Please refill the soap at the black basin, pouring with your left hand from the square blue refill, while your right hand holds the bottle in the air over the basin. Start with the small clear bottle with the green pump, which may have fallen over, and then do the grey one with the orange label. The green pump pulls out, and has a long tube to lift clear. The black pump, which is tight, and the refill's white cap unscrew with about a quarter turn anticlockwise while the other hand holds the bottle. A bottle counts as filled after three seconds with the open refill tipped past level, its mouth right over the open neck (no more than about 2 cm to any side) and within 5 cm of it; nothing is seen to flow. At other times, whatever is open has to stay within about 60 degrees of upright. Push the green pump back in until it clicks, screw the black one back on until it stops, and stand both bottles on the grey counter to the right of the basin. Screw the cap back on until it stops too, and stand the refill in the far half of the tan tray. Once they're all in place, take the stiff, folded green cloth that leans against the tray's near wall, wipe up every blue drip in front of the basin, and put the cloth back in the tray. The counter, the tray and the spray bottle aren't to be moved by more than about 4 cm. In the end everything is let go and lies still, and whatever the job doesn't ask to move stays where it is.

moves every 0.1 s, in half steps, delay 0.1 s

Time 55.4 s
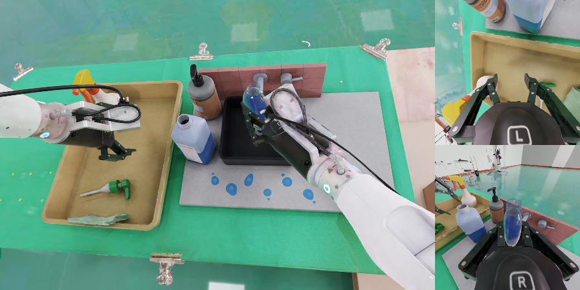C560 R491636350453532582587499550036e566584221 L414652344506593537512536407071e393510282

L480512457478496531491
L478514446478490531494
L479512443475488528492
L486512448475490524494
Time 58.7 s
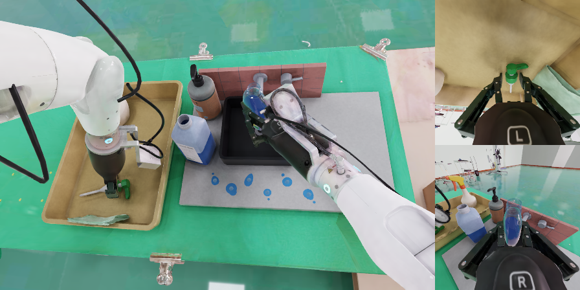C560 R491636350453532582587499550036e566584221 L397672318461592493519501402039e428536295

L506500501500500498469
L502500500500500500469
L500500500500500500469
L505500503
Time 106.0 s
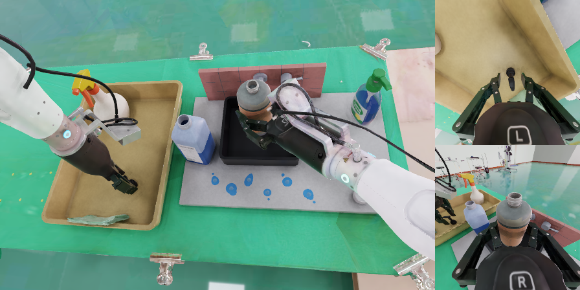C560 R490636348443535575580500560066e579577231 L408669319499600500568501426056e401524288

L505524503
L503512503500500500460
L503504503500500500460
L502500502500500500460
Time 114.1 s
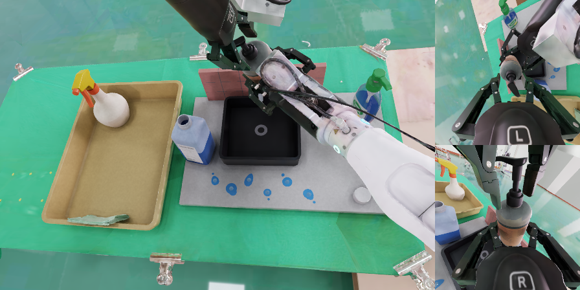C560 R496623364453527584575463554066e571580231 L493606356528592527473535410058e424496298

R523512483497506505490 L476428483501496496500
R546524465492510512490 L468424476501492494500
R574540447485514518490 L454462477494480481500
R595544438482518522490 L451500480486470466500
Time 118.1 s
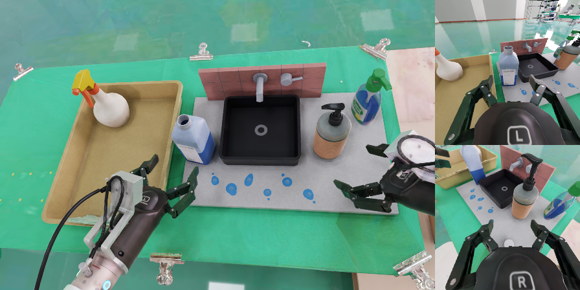C560 R537653315445563556572501570096e611547226 L450643322533534588594499466093e405569196

R523496493470470476500
R517496494471472472489e467386647
R513496495474474467489
R507496494478476464484
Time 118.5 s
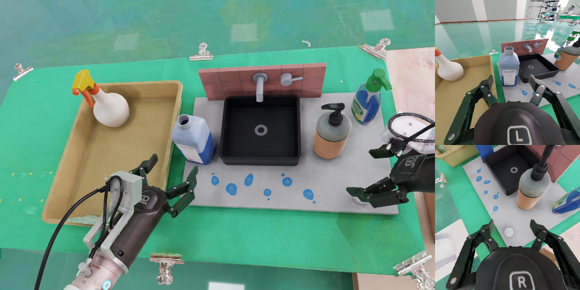C560 R541654311449581530560508579090e607526253 L450643322532534588594499466093e405569196

R504498491479478462490
R506500489483478459486
R507502486485478458491
R506504482489474457486
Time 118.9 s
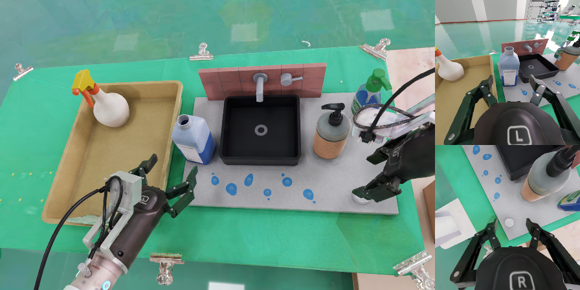C560 R544655307471595511552507585073e585507277 L450643322532534588594499466093e405569196

R508504480493472459491
R506504480495474466490e421496524
R509504484494472471495
R508504492496482480500
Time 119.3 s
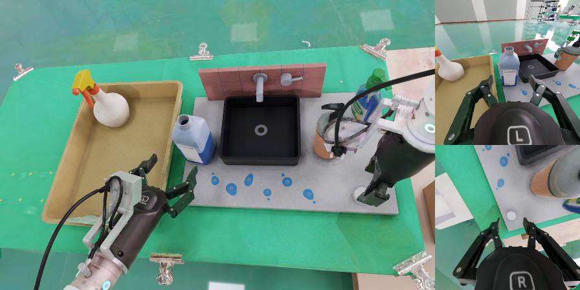C560 R545656303493600502542501591060e563502286 L450643322532534588594499466093e405569196

R509502504500490490500
R505500503
R504500499
R504500499
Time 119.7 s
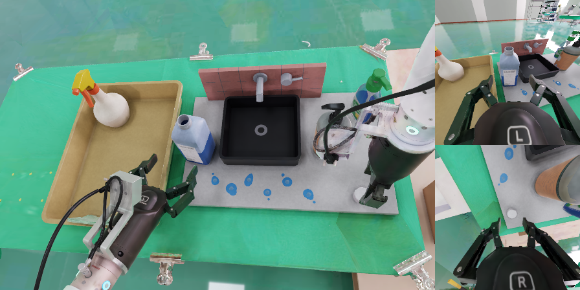C560 R546656303500600500536500593059e562504287 L450643322532534588594499466093e405569196

R504500499
hold
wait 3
L506510519
L513518538500498500500
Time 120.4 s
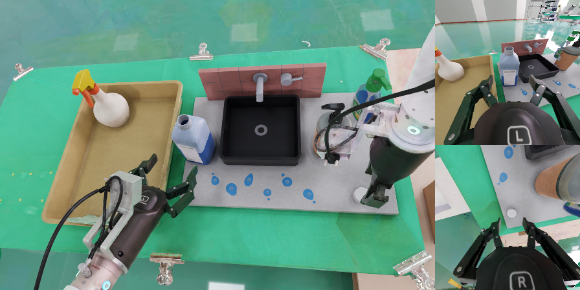C560 R546656303500600500536500593059e562504287 L450644322532534588594500466093e406570196

L521522557500494498500
Re521510495 L524528560500494498500
R500526502e524538497 L524528560
R499552504 L521526559500496500500
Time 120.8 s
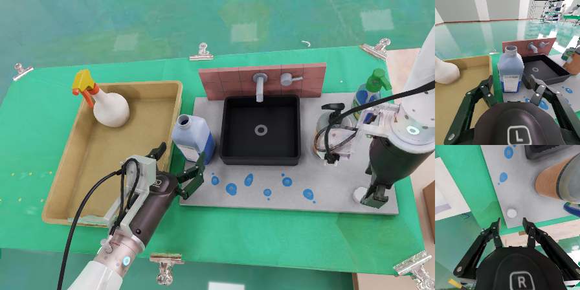C560 R546657303500600501536500593059e564506286 L453649333529534589595499469093e412575204

R498556500 L519518549
R496550501 L517516539
R494538501e515550493 L510512528
R494528499e521544491 L509506523
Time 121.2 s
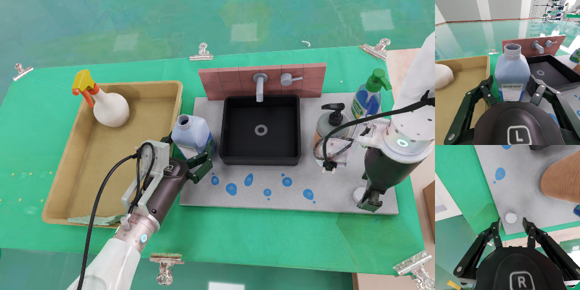C560 R546667303500600500536500593059e565516286 L456653342528534590596500471093e417580212

R502514500500500500460 L506502511500500500460
R502504502500502500460 L505498505500500500460
R501500504502502500460 L502500502500500500460
R500500502500500500469 L500502500500500500460
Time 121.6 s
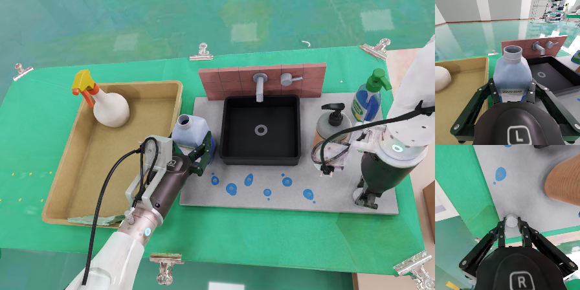C560 R546670303500600500536500593032e567521285 L457653344528534590596500471064e418581214

R500498502500498500469 L500502500500500500460
R501498504502502500469 L502502500500500500460
L502502500500500500460
R501498504
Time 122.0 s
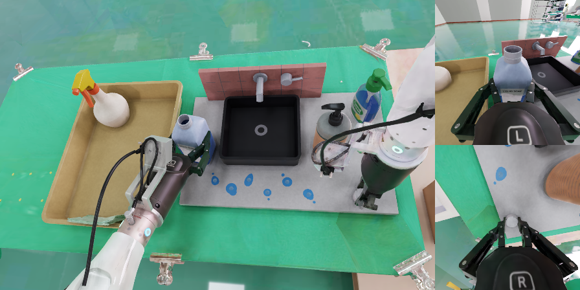C560 R546670303500600500536500593032e567521285 L457653344528534590596500471061e418581214

hold
hold
hold
hold
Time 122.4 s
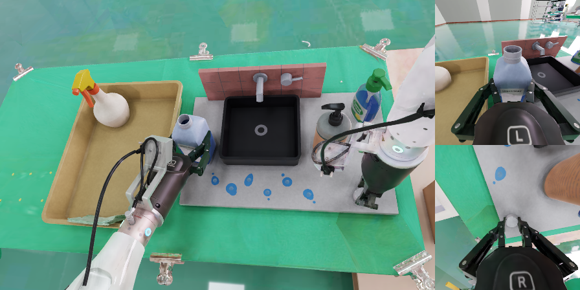C560 R546670303500600501536499593032e567520285 L457653344528534590596500471061e418580213

R498474500 L500478498
R498448502 L500454498
R495414522504494501490 L499418504
R485394536509490504490e536430488 L500394510506502499490
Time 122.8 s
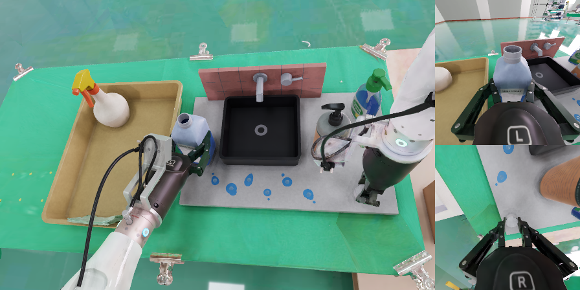C560 R545663304499600501535499594032e568514285 L457648343528535589596499470061e416579210

R473382553510488506490e539436483 L525404521513510501490
R474382557507486505490 L545424529520516506490
R468382560510486506490 L577436544521522514490
R468384560512484508490 L596440555518526518490
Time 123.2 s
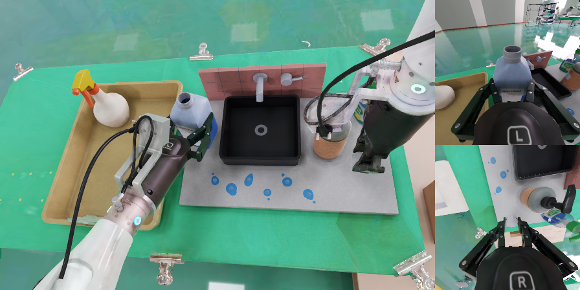C560 R540639314495600507525495597032e574501283 L464634347534530589593506463061e412577210

R468384560516484507490e524454480 L603444559517528521490
R467384563518484506490e522462479 L603444559517528521490
R462390568520482508490 L603446557517528523490
R461394572522482507490 L603448557515528523490
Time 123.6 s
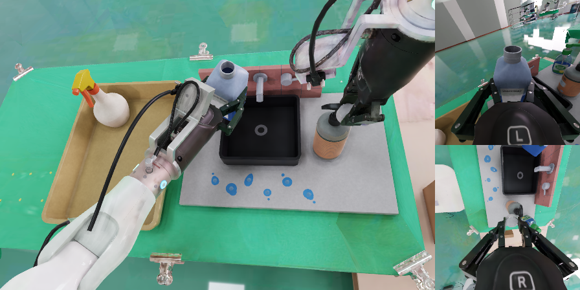C560 R532616326489598517512484598032e577491279 L485626358547527584581524447061e412579226

R456400579525478509490 L598450554517526521490
R453404582525476509490 L591450552518526518490
R453412582523478509490 L577460540514522515490
R454418578521480510490e503512503 L561460536513518512490
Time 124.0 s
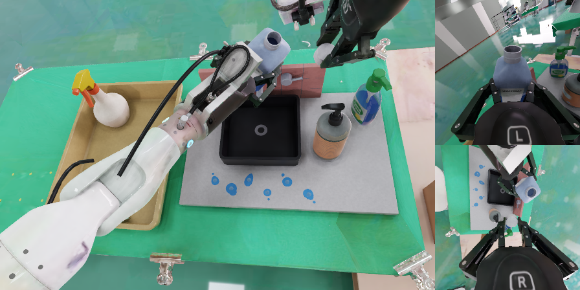C560 R523596343479593531496468595032e579485276 L504619368558527577565541436061e412576246

R462452562514486507490e498524511 L531476520507508505490
R468484548510490506490 L511482506
R475518528502494502490 L508486498
R480532519 L506484501
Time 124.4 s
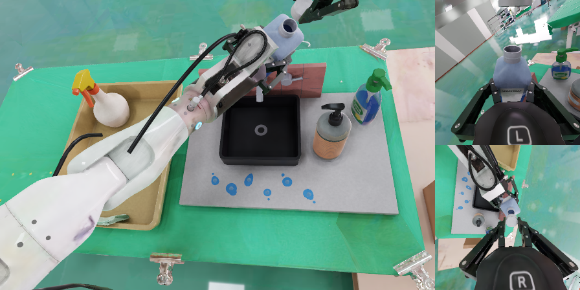C560 R516587356472588538489458590032e578488278 L509617371560528575560546435061e413573254

R487526505 L506484501
R496512499 L506484501
L506488501
L502494502
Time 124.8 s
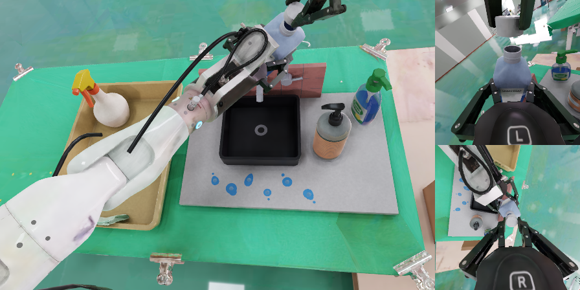C560 R514591357471588537489458590032e576491280 L510615371561527575560546435061e413573254

hold
hold
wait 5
R499510504498498502490
R499522506499494504490
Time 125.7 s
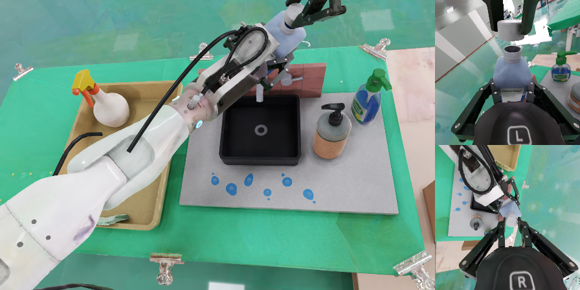C560 R514591357471588537488458590032e576491280 L510615371561526575560546435061e413573254

R497524505
R495518507
R493516508
R493518506
